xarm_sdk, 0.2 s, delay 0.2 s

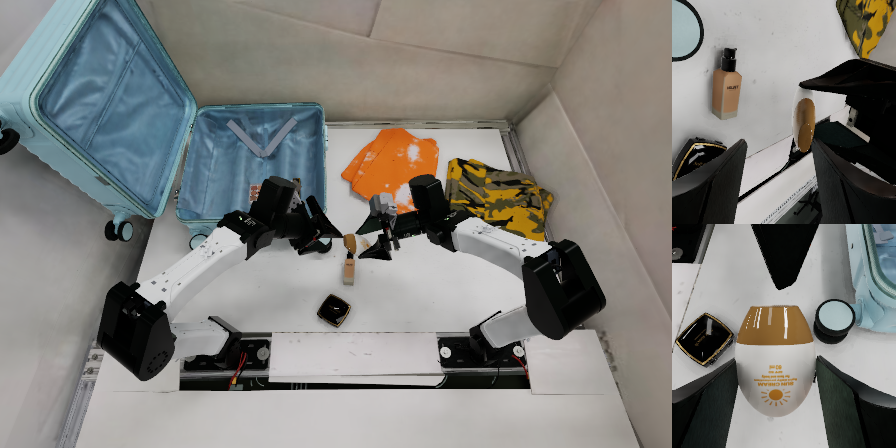R 227 -21 143, -9 95 -30, 100 9 -1, 61. L 229 59 165, 38 -64 -66, 14 -67 73, 54. Camera -195 40 927, 52 0 -85, -1 -100 -1
right.set_servo_cartesian([227.2, -21.1, 142.9, -177.9, -72.7, 93.1])
right.set_gripper_position(539)
left.set_servo_cartesian([229.0, 59.1, 164.9, 132.3, -9.7, 22.1])
left.set_gripper_position(485)

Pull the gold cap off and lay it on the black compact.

right.set_servo_cartesian([227.4, -21.0, 143.1, -178.0, -72.7, 93.2])
right.set_gripper_position(422)
left.set_servo_cartesian([224.1, 49.8, 170.9, 129.4, -10.2, 20.8])
left.set_gripper_position(492)
